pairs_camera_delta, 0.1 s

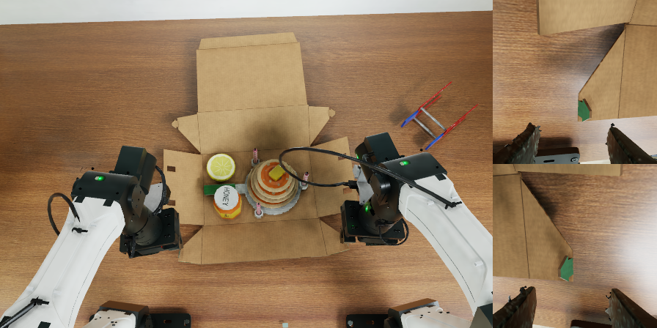R 210 141 781, -13 52 85, 99 9 10, 48. L -151 156 784, 24 48 85, 96 -21 -15, 48. Camera 867, -3 -36 -93

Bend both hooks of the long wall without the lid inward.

R: position x=-3 y=+1 z=+11 rotation rx=+0.5 ry=+0.0 rz=-0.6 grip=-1 | L: position x=+8 y=+10 z=+12 rotation rx=-0.7 ry=-0.8 rz=-0.2 grip=+1
